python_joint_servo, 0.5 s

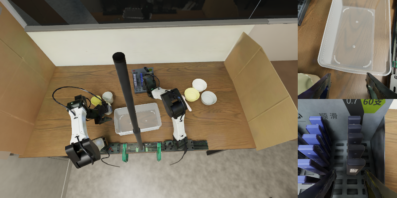R joints 27 116 68 10 17 11, 498 -62 78, 80 7 -60, 10 -99 2, 39. L joints 20 63 54 -83 42 96, 173 195 181, 19 -64 -75, -96 -28 0, 50. Camera -166 -43 1007, 48 -2 -88, -4 -100 0
right.servo_j([0.468, 2.020, 1.186, 0.171, 0.298, 0.192])
right.gripper.move(0.039)
left.servo_j([0.341, 1.106, 0.937, -1.449, 0.731, 1.672])
left.gripper.move(0.050)

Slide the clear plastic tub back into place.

right.servo_j([0.301, 1.622, 0.916, 0.281, -0.194, -0.004])
